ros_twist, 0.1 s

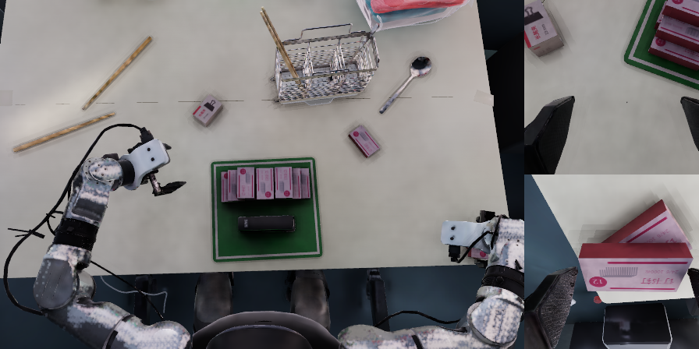R 173 -469 33, -4 -27 -96, 99 -17 1, 79. L 333 179 89, 29 -65 -71, -91 -41 0, 78. Camera 149 7 863, 21 -1 -98, -1 -100 1

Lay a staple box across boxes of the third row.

right_twist: {linear: {x: 0.000, y: 0.000, z: 0.000}, angular: {x: 0.00, y: 0.00, z: 0.00}}
right_gripper: {position: 0.056}
left_twist: {linear: {x: 0.001, y: 0.009, z: -0.004}, angular: {x: 0.06, y: -0.01, z: 0.02}}
left_gripper: {position: 0.079}
